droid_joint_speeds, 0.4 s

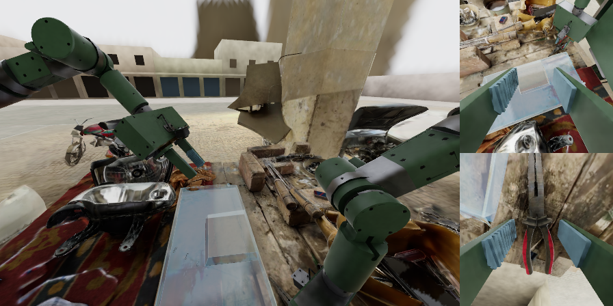R joints 60 89 -30 -125 141 47 53, 253 -160 20, 1 0 -100, 53 -85 0, 55. L joints -34 63 -9 -95 -140 73 23, 442 81 251, -12 -63 -76, -99 17 1, 48. Torso joints 466. Base. Camera 132 -3 430, 91 0 -42, 0 -100 0

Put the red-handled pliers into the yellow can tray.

[-0.01, 0.03, -0.02, -0.01, -0.02, -0.04, 0.02, 0.35, 0.00, 0.00, 0.00, 0.00, 0.00, 0.00, 0.00, 0.45, 0.000, 0.000, 0.000, 0.000]
